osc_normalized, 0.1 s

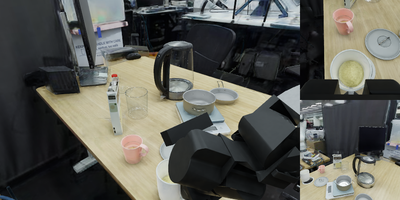R 359 313 59, 71 -12 -70, -17 -99 0, 7. Camera 207 536 443, 66 -57 -50, -67 -74 -4

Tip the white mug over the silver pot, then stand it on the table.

[0.002, -0.001, 0.006, 0.005, -0.004, -0.002, 1.00]
